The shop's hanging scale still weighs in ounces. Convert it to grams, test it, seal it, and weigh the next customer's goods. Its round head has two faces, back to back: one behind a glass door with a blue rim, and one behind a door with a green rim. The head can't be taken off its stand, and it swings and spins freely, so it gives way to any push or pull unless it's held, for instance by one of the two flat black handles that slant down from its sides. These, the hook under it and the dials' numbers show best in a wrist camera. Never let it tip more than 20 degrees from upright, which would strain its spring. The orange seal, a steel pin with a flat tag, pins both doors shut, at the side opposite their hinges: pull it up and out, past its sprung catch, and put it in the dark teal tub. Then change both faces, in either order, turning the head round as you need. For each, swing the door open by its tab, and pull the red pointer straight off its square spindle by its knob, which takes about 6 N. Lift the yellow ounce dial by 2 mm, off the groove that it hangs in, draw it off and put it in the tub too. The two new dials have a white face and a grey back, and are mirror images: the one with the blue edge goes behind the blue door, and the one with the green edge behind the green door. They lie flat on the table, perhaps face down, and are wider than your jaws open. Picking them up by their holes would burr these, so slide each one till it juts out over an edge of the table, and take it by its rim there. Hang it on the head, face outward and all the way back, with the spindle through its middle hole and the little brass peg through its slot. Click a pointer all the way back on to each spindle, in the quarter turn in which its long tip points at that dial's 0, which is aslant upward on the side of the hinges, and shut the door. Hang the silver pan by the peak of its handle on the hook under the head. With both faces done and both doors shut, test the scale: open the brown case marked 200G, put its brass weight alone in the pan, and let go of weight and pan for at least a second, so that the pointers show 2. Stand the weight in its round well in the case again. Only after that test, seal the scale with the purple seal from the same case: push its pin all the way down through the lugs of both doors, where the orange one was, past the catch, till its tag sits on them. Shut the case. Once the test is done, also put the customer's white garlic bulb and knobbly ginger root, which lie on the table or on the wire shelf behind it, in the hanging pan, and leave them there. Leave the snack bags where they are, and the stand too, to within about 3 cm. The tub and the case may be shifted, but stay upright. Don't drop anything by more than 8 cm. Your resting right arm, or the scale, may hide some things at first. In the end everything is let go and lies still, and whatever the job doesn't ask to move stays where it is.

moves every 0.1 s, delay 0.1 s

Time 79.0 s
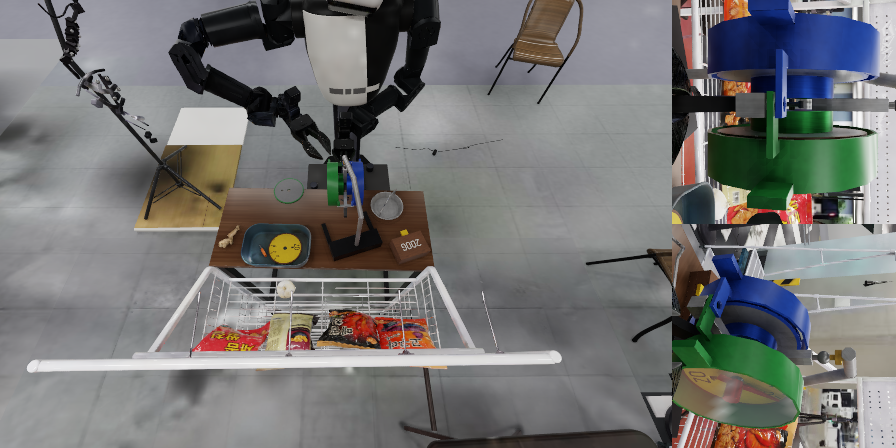C563 R493678406560517422421501439032e386621459 L508696393500505400400500500011e575678511

R507503484 Le509502488
R508503482 Le512503484
R508501484
R506500487
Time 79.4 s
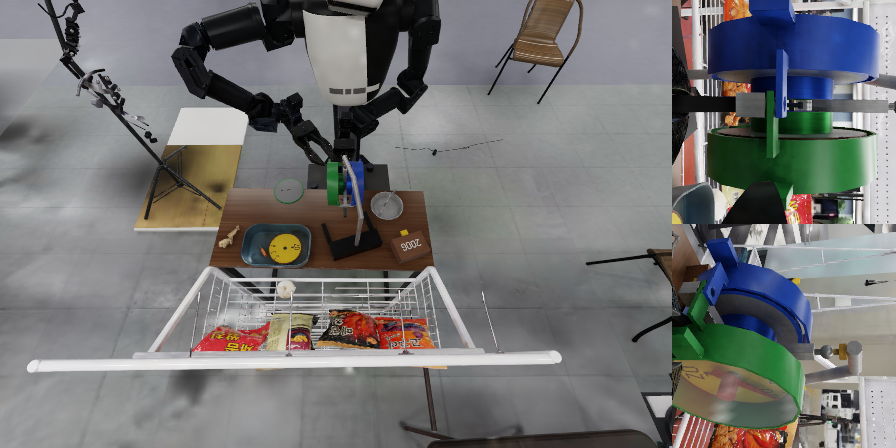C563 R495679400561516422421501438032e387622455 L508696393500505400400500500011e578679508

R495500492499497500500 L501500500500503500490
R485500496499495500500 L503500500500506500490e523499488
R465502493499493501500 L507500499500511500490e537496486
R454502490499490501500 L509500498499515500490
